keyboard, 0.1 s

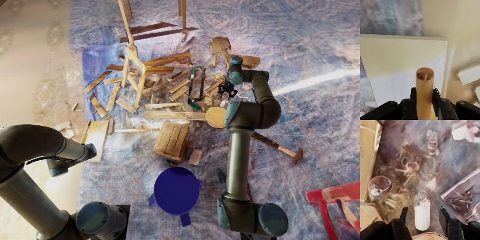R 306 1093 923, -9 98 -15, 88 1 -47, 50. L -653 1073 533, 1 91 42, -100 0 1, 25. Camera 1152, -2 83 56, 100 3 0

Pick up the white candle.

R> a1 f10 s2 x9 L> f6 x25
